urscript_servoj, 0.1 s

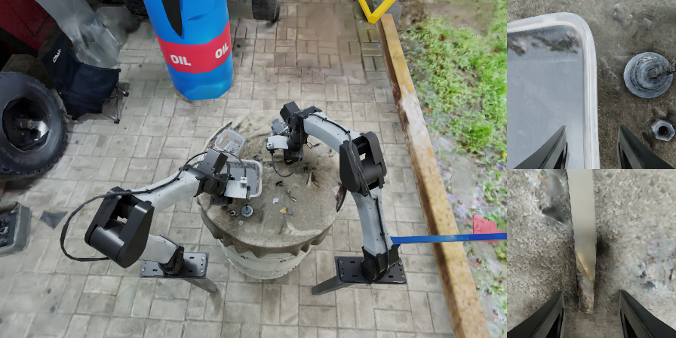R joints 28 135 109 -60 -9 -63, 403 -63 12, -1 17 -99, 100 4 0, 44. L joints -27 81 39 -27 18 65, 230 133 39, 16 -43 -89, -98 5 -20, 41. Camera -136 48 891, 48 2 -88, 3 -100 -1
servoj([0.4899, 2.3570, 1.9075, -1.0456, -0.1544, -1.1054]) # right
rq_move(140) # right
servoj([-0.4767, 1.4209, 0.6845, -0.4722, 0.3172, 1.1277]) # left
rq_move(150) # left

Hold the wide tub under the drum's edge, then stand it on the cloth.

servoj([0.4926, 2.3531, 1.8818, -1.0389, -0.1507, -1.1022]) # right
rq_move(141) # right
servoj([-0.4747, 1.4190, 0.6804, -0.4704, 0.3089, 1.1188]) # left
rq_move(152) # left
